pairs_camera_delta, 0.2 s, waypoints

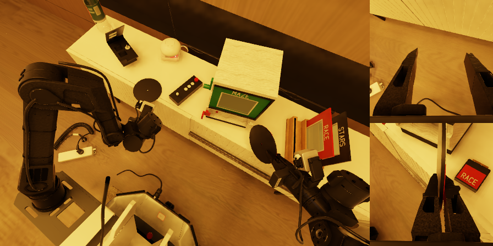R 260 97 512, -28 -58 76, 96 -20 20, 4. L -153 -7 687, 1 -35 94, 93 34 12, 50. Camera 919, 0 -38 -92

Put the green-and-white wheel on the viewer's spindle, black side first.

R: position x=+27 y=-6 z=-15 rotation rx=-2.7 ry=+3.8 rz=+5.1 grip=-4 | L: position x=-4 y=-7 z=+4 rotation rx=+2.7 ry=-5.1 rz=+5.9 grip=+1
